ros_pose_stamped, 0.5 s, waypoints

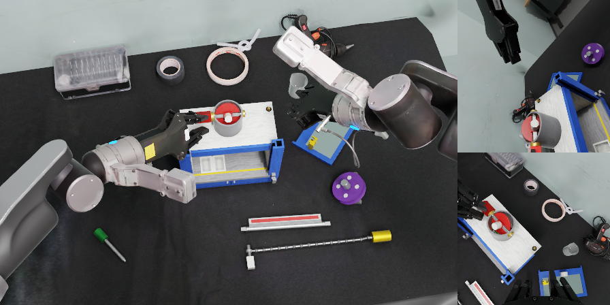R 544 -117 271, 55 36 -75, 67 -73 14, 20. L 567 42 202, 42 -84 -35, -61 2 -79, 16. Camera 88 58 1110, 41 -6 -91, -14 -99 0
right_pose: {position: {x: 0.5442, y: -0.1168, z: 0.2711}, orientation: {x: -0.862, y: -0.362, z: -0.348, w: 0.064}}
right_gripper: {position: 0.0204}
left_pose: {position: {x: 0.5671, y: 0.0422, z: 0.2015}, orientation: {x: 0.407, y: -0.713, z: 0.570, w: 0.028}}
left_gripper: {position: 0.0157}

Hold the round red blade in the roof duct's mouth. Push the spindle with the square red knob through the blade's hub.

right_pose: {position: {x: 0.5442, y: -0.1162, z: 0.2720}, orientation: {x: -0.862, y: -0.362, z: -0.349, w: 0.063}}
right_gripper: {position: 0.0189}
left_pose: {position: {x: 0.5664, y: 0.0426, z: 0.2008}, orientation: {x: 0.408, y: -0.713, z: 0.569, w: 0.028}}
left_gripper: {position: 0.0000}
